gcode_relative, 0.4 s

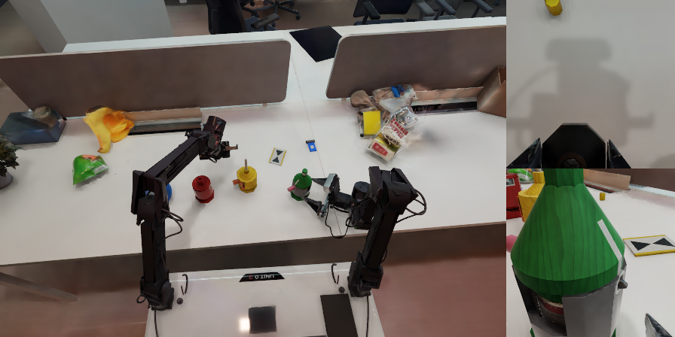R 333 -210 49, 52 84 -14, 85 -53 -1, 87. L 486 136 109, 49 0 -87, 2 -100 1, 40. Camera -153 14 913, 57 -2 -82, -6 -100 -2

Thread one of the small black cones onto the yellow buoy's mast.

T1 G91 G1 X-0.4 Y0.3 Z0.0 A0.0 B0.0 C0.0 S87.5
T2 G91 G1 X-35.5 Y-56.1 Z72.1 A-0.1 B-0.3 C-16.3 S0.0
